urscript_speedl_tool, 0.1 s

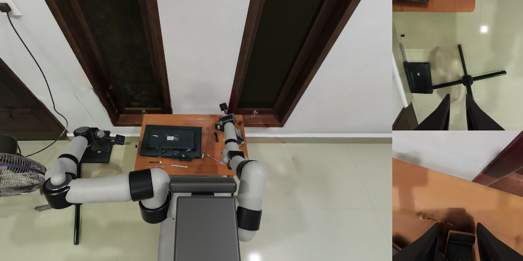R 199 1174 840, -3 82 57, 96 -14 25, 40. L -440 968 516, 0 100 1, 0 1 -100, 17. Camera 1191, 0 84 54, 100 -1 0

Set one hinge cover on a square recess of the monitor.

speedl(in_tool([0.011, -0.007, -0.002, 0.00, 0.00, 0.00]), a=5) # right
rq_move(139) # right
speedl(in_tool([0.000, 0.000, 0.000, 0.00, 0.00, 0.00]), a=5) # left
rq_move(205) # left
